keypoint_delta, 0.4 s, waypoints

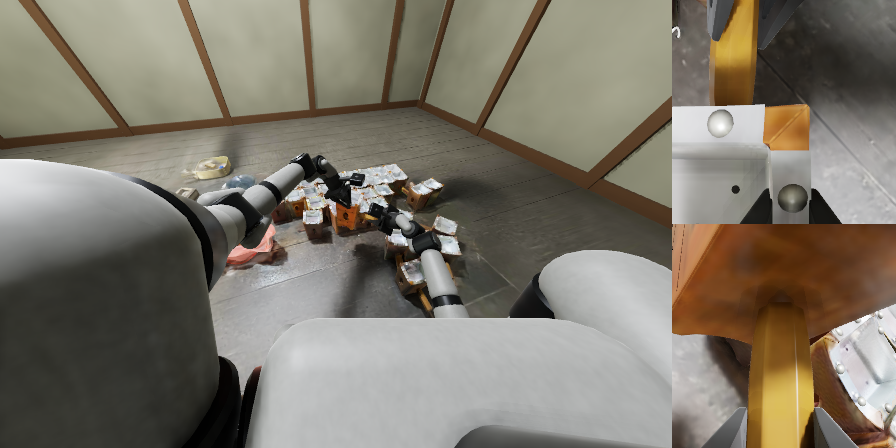R 140 521 527, -59 51 63, 34 -54 77, 22. L 45 459 533, 50 85 -15, -37 6 -93, 11. Base. Camera 767, 0 72 69, 100 0 0

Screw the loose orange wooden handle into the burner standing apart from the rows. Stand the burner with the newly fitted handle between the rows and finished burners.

R509490522491503473477539443 L505499500504499508496501487 B500500500
